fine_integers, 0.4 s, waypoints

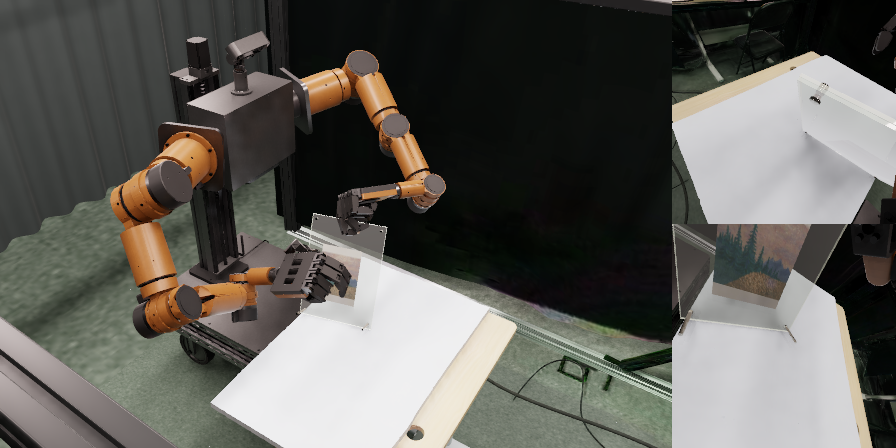R 482 -255 255, 43 64 -64, -87 48 -10, 34, tips -94 -77 145, -94 -112 149, -68 -127 146, -37 -90 42, -19 -109 34. L 397 -64 265, 23 -40 -89, -3 -91 41, 0, tips -103 86 137, -87 99 133, -51 88 105, -37 91 42, -19 109 35. Camera 1210 -1358 1351, -46 68 -56, 83 56 0
48182,-25494,25504,-12133,19550,4484,3381,-9409,-7747,14524,-9370,-11169,14860,-6817,-12664,14618,-3731,-9020,4224,-1939,-10935,3401,39671,-6438,26498,27034,261,3293,0,-10275,8574,13651,-8713,9854,13289,-5080,8844,10533,-3727,9079,4230,-1855,10913,3481

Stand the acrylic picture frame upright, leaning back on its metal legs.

48175,-25492,25503,-12136,19550,4479,3289,-9373,-7762,14505,-9385,-11189,14865,-6827,-12679,14623,-3723,-9030,4274,-1941,-10957,3441,40326,-6088,27501,27308,1806,3391,0,-10380,8632,13575,-8719,9860,13288,-5083,8850,10536,-3700,9074,4306,-1844,10914,3521
